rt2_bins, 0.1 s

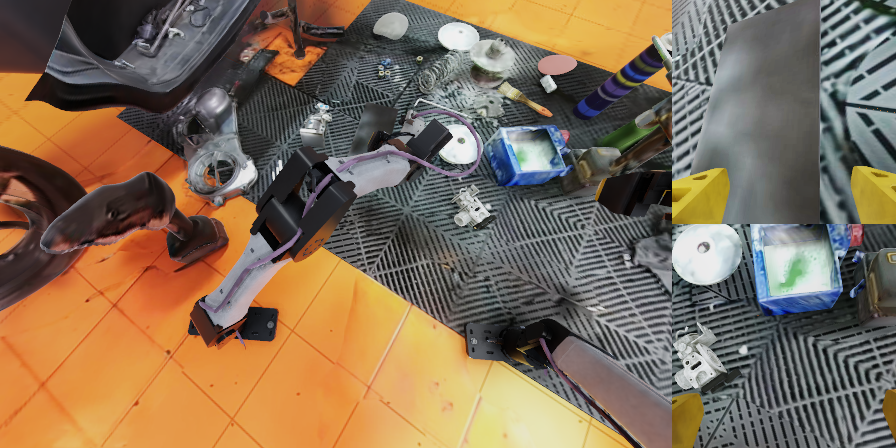R 269 -399 236, 60 3 -80, 3 -100 -1, 93. L 488 -37 34, 78 16 -60, -12 -91 -40, 63. Camera 75 63 574, 30 5 -95, 7 -100 -3

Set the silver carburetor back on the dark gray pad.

0 128 128 128 128 128 128 2 128 128 128 128 128 128 83
